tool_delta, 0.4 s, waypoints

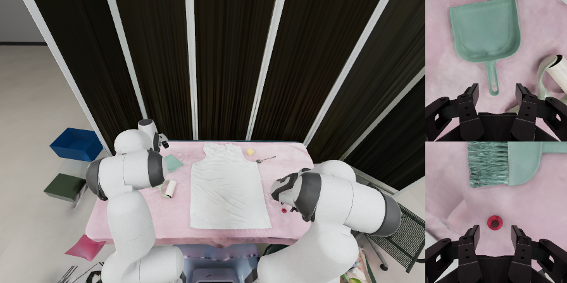R 433 1027 476, 0 100 0, 71 0 -70, 45. L -329 962 725, -2 100 -1, 61 0 -79, 52. Camera 1085, 1 73 69, 100 -1 0

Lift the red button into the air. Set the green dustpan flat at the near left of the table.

R500499504500500499501 L505489526499502492501
